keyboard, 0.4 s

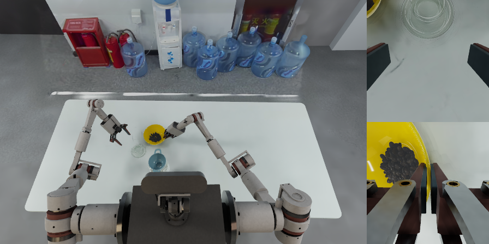R -125 1261 670, -49 86 12, 83 51 -21, 3. L -371 1210 621, 40 88 -24, -50 0 -87, 78. Camera 1305, 0 85 53, 100 1 0

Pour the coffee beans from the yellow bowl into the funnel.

R> a3 r52 s5 x3
